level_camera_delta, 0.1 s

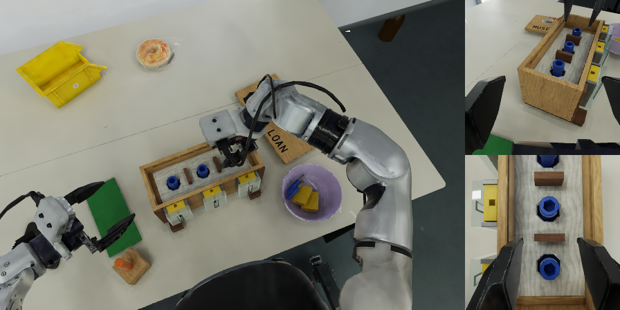R -23 547 254, -53 82 -23, -40 0 92, 45. L -208 515 148, 66 27 70, 73 -1 -69, 82. Camera 688, 0 91 42, 100 0 0

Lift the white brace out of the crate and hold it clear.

R499507500500500500501 L500500500500500500501
